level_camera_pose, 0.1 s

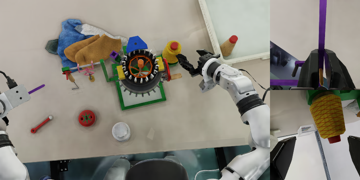R 176 821 335, -51 58 64, -86 -24 -46, 73. L -388 831 183, -11 94 32, 47 34 -82, 8. Camera 927, 0 96 26, 100 0 0
R544705334449558564414476454073 L403708296489594532547534418008

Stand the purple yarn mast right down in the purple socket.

R544700332443554562418457462074 L404700302482589542531546417000
